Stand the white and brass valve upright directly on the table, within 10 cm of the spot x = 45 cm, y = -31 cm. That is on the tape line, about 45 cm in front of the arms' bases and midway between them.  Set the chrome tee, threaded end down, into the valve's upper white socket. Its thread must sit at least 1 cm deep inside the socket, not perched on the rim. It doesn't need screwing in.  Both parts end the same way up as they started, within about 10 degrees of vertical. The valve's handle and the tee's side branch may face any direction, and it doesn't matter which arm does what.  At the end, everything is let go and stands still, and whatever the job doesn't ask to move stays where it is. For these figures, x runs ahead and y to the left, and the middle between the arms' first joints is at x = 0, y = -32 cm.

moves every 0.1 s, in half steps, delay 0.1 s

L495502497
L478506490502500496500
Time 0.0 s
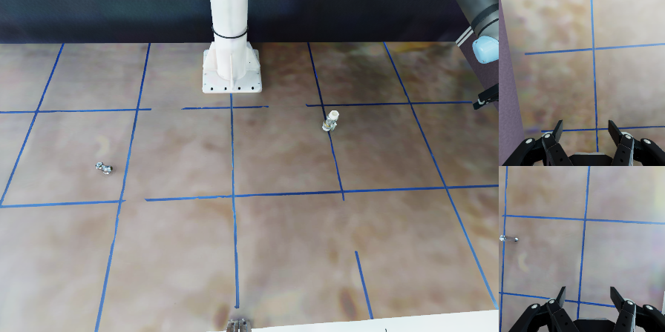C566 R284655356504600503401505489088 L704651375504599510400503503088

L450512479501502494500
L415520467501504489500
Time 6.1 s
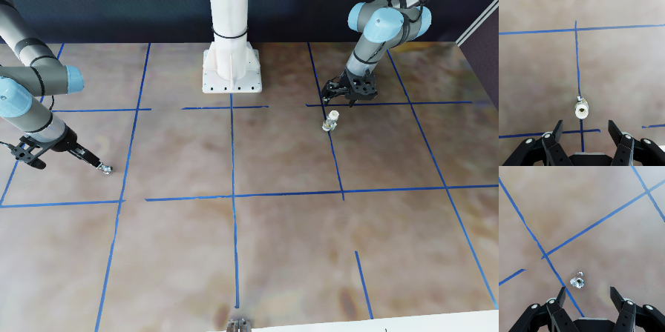C566 R372680337499600500413499550087 L586669389500600500400500503088

R531506506
R517502502
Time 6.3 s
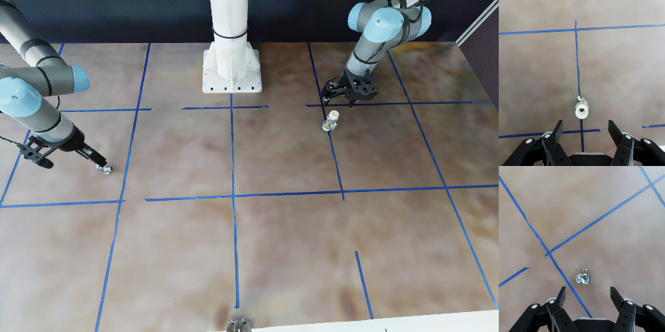C566 R376681338500600500415500552087 L586669389500600500400500503088

R509500500
R504500500
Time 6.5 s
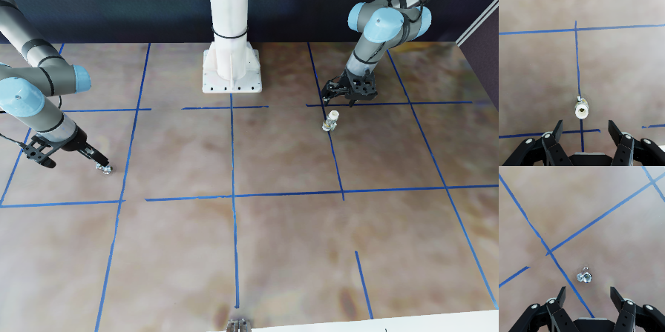C566 R377681338500600500415500552087 L586669389500600500400500503088

hold
hold
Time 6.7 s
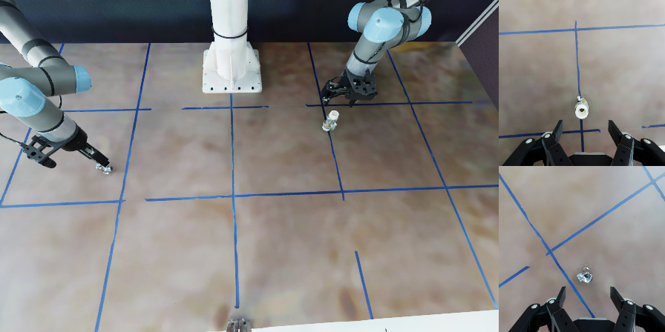C566 R377681338500600500415500553087 L586669389500600500400500503088

hold
R497504496 L504510497500500500472
R495508493500498500500 L506518497500500500472
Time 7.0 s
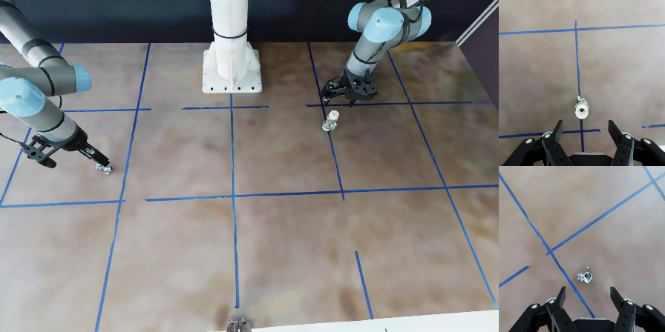C566 R377681338500600500415500552087 L586669389500600500400500503088

R495508493 L506518497500500500472
R491512491500496500463 L506522497
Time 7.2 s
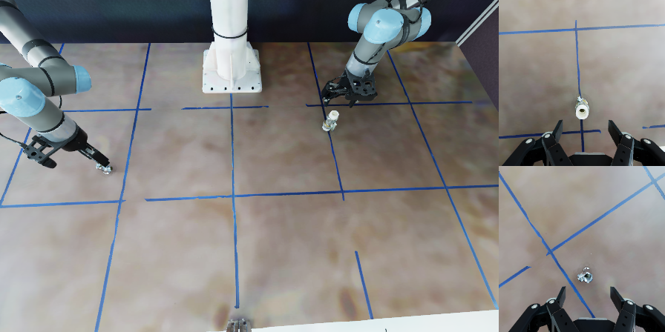C566 R377682338500600500415500552087 L586670388500600500400500503083

R491514491500496500463 L506524497500500500483
R491512491500496500463 L504522497
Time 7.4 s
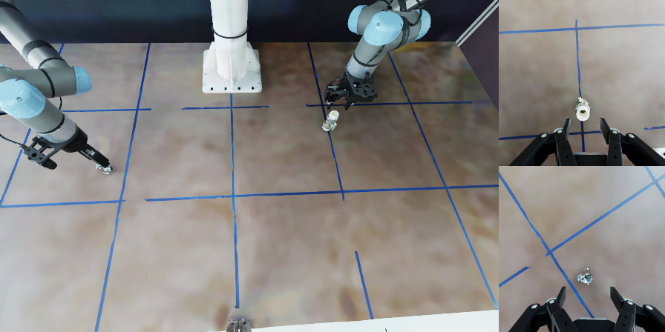C566 R376682338500600500414500552087 L587671388500600500400500503061

R491514491 L504524497
R491514491500496500478 L501524498
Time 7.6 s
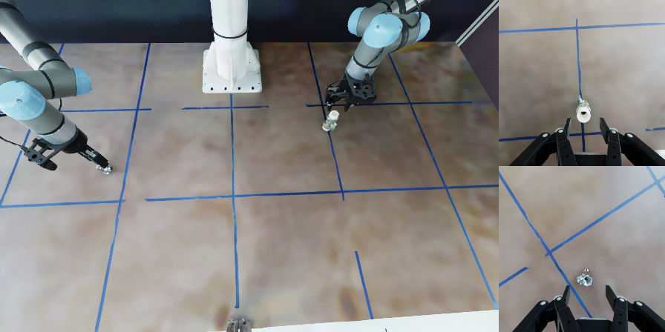C566 R376683337500600500414500551065 L587672388500600500400500503060

R493514492500496500493 L501524498
R495512493 L499520497
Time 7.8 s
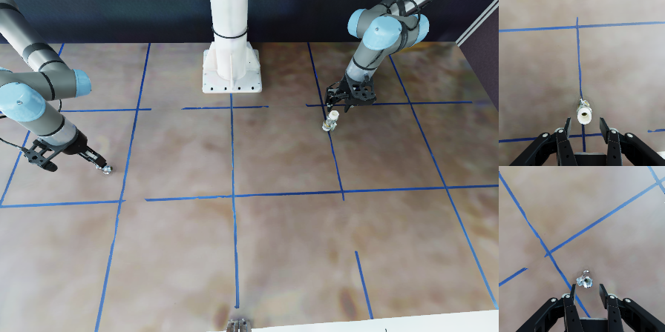C566 R376684337500600500414500550051 L588674388500600500400500502060

R494512494 L498518499
R496512495 L498516499
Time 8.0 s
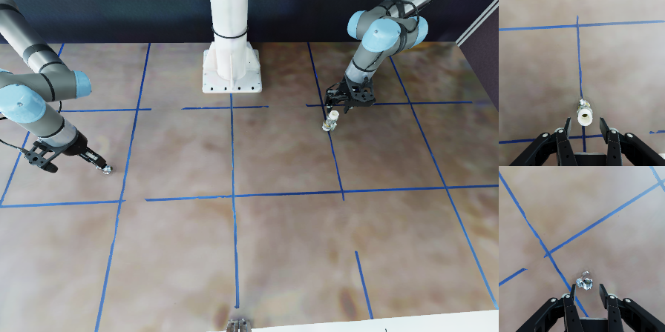C566 R375685336500600500413500550051 L588675388500600500400500502060

R497510496 L498516499
R497510496500498500500 L497516501
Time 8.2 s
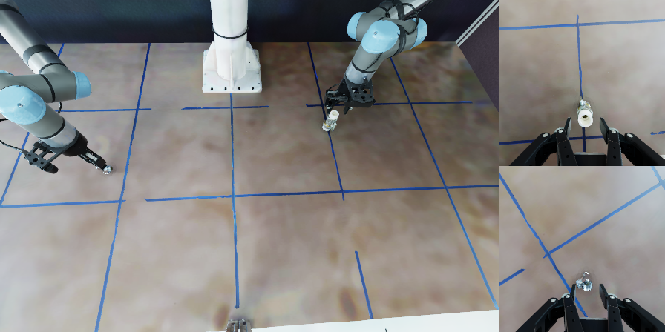C566 R375685336500600500413500549051 L588676388500600500400500502060

R499510497 L496514500
R498510499 L496512500
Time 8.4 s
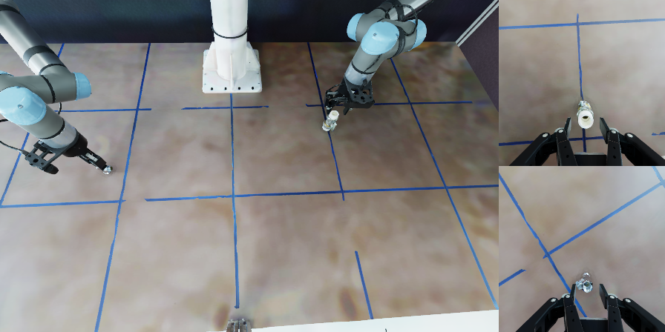C566 R375686336500600500413500549051 L588677388500600500400500502060

R498510499 L496512500
R498510499 L496510500
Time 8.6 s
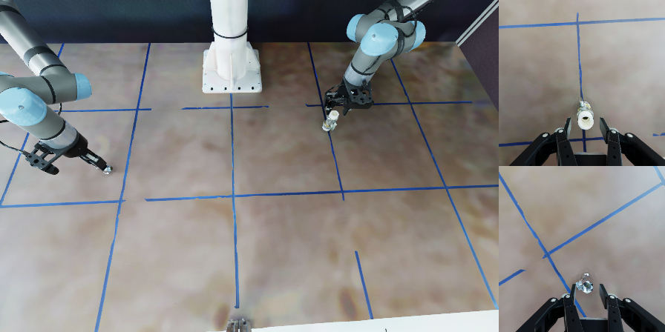C566 R375687336500600500413500549051 L588678388500600500400500502060

R498510499 L497510501
R500510500 L497510501
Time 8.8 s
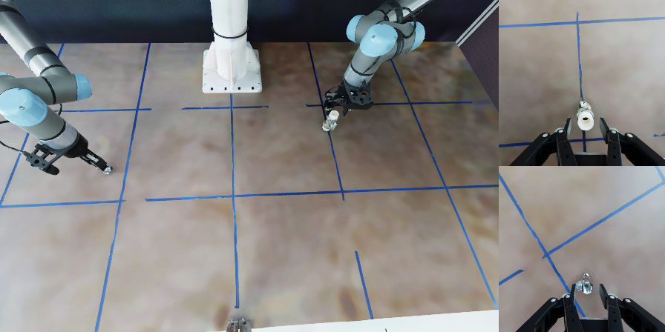C566 R375687336500600500413500549051 L588678388500600500400500502060

R500510500 L497508501
R500508500 L496508500
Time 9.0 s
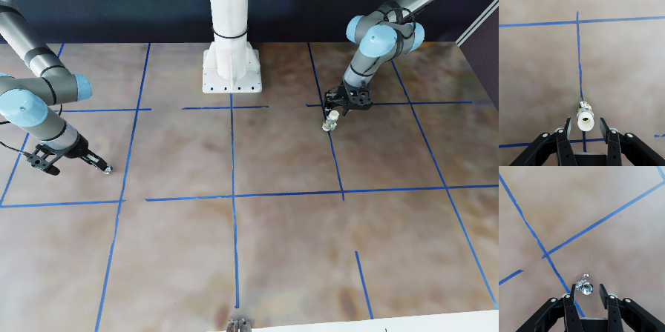C566 R375688336500600500413500549051 L588679388500600500400500502060

R500508500 L496508500
R500508500 L496508500
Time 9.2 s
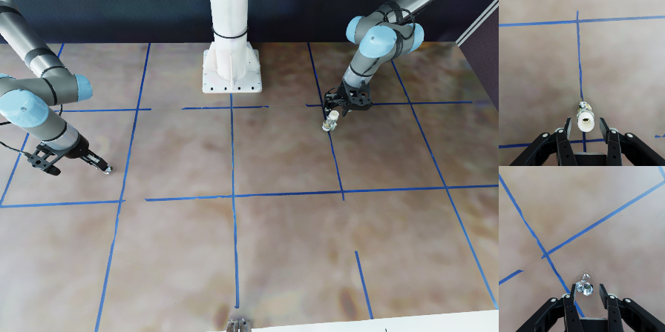C566 R375688336500600500413500549051 L588679388500600500400500502060

R500508500 L496508500
R500508500 L496508500
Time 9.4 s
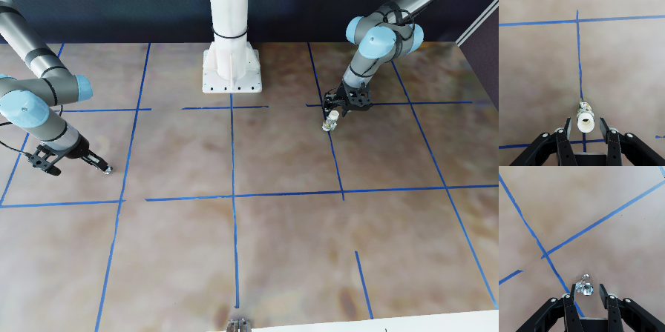C566 R375689336500600500413500549051 L588680388500600500400500502060

R500508500 L497508501
R498508499 L497506501
